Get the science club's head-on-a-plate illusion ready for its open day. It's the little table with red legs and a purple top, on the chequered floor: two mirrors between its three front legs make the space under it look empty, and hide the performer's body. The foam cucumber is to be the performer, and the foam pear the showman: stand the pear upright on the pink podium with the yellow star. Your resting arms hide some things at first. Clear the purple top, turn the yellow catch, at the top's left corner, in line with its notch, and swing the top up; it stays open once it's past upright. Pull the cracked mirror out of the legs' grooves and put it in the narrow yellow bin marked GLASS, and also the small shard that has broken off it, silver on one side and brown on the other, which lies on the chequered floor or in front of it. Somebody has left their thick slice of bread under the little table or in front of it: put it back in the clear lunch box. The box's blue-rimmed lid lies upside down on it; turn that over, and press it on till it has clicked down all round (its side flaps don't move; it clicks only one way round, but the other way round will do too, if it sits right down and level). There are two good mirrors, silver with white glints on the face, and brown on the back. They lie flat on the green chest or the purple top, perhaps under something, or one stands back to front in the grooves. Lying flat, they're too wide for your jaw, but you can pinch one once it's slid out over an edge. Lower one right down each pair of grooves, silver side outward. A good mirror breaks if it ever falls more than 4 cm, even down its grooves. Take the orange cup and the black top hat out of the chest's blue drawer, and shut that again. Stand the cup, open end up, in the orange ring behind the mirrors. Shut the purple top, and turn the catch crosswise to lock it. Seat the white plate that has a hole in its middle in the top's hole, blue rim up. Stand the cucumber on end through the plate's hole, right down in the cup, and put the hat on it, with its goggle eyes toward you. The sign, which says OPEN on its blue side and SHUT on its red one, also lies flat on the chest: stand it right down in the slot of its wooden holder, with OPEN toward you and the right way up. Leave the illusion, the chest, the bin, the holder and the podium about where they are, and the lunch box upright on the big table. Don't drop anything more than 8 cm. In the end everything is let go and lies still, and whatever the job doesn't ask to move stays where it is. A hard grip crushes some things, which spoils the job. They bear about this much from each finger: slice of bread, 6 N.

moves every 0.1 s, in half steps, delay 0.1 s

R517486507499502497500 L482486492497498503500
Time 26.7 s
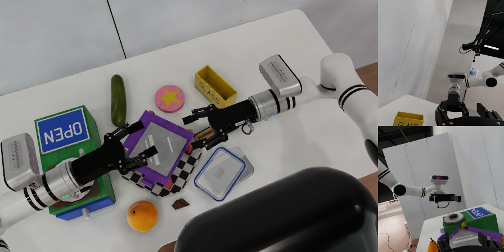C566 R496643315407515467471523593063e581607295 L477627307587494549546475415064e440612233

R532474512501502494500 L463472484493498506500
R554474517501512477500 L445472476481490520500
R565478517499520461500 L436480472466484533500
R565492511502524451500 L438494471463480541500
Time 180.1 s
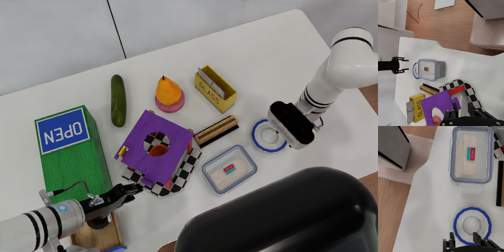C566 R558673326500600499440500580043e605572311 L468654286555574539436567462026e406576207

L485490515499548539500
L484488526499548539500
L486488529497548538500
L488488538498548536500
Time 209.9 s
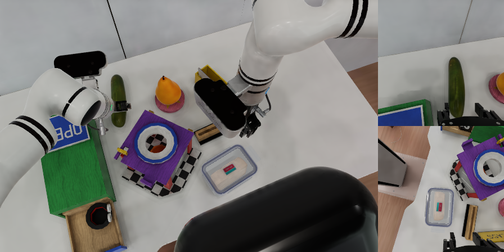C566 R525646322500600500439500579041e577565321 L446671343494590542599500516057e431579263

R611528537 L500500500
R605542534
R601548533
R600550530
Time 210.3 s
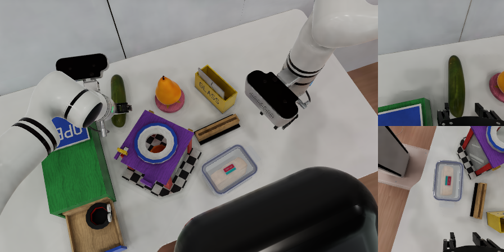C566 R545652329499600500439500579041e596566316 L447672343494590542599499516057e431580263

R581540524e553520468
R562530518e537518475
R529516508
R512506503
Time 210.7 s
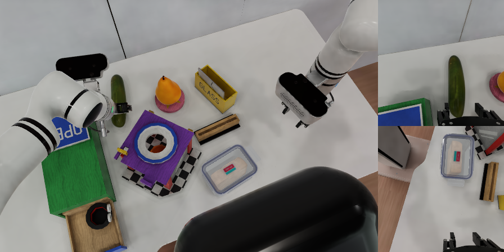C566 R560659333500600500440500580041e606568311 L447672343494590542599500516057e431580263

hold
hold
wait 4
L498524506
L497548512
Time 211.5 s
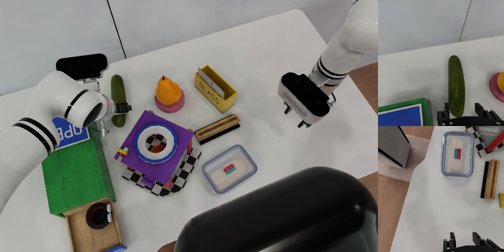C566 R561660334500600500440500580041e607569310 L446672344493590542599500516057e432581264

L504564511498502499500
L509568510
L509552508
L511538505
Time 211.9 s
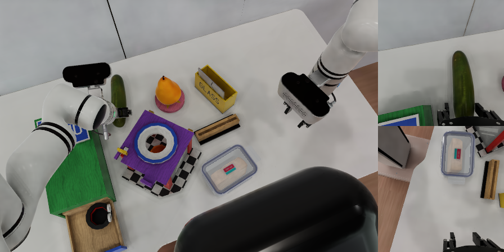C566 R561660334500600500440500580041e607569310 L445684346493591542599501515057e440586265

L508518506500500500464
L506506502500500500464
L506500502501500498474
L502500501501500498481
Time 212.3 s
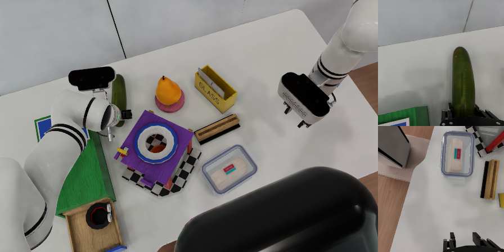C566 R561660334500600500440500580041e607569310 L446687347493591542599501515041e445588266

L500500500500500500481
L500500500500500500482
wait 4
L500480500
L500458500
L494424499498494495490
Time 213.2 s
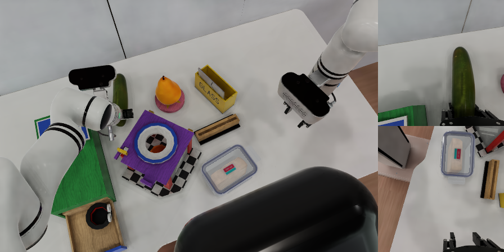C566 R561660334500600500440500580041e607569310 L447684346494591542599499515040e442586266

L492402494495486487490
L493386495492478479490
L497384492489476476490
L499382491490474474490
